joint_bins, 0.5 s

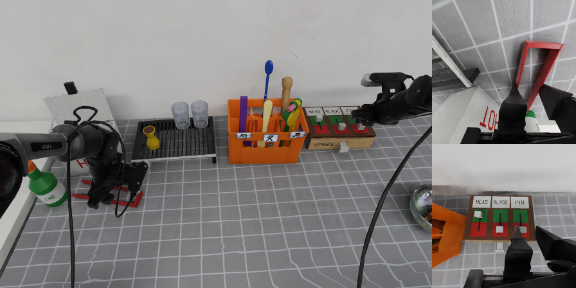R joints -8 119 -84 12 24 -17, 522 -358 100, 57 0 -82, 0 -100 0, 34. L joints -5 116 -63 21 42 79, 360 322 20, 8 25 -97, -98 22 -2, 43. Camera 11 35 589, 66 2 -75, 0 -100 -3

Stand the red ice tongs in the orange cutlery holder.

128 128 128 128 128 128 86 128 128 129 128 127 128 189
